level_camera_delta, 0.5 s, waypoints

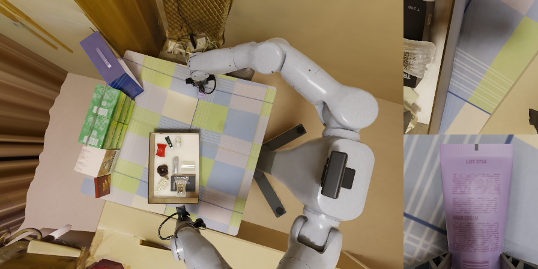R -11 1113 344, 0 100 0, -99 0 -16, 26. L -90 942 -296, -16 99 5, 23 9 -97, 76. Camera 1134, 0 100 7, 100 0 0

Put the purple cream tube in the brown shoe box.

R500460500502499500474 L500500500500500500501
